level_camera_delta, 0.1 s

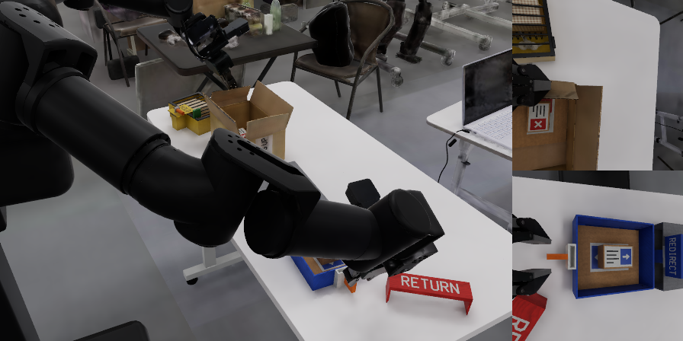R 199 688 651, -15 90 40, 93 0 37, 33. L -77 594 1338, 36 90 23, 52 1 -85, 0. Camera 761, 0 56 83, 100 0 0

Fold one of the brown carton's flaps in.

R500500500500500500499 L512518475499502500500
